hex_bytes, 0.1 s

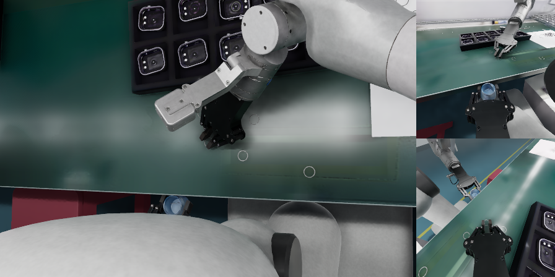R -284 688 44, -62 59 -51, -63 1 77, 12. L -364 716 -76, 21 42 88, 98 -3 -22, 42. Camera 702, -39 92 6, 92 39 0

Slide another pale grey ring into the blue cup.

8417F98568188007EBD31800800800800800800FFF
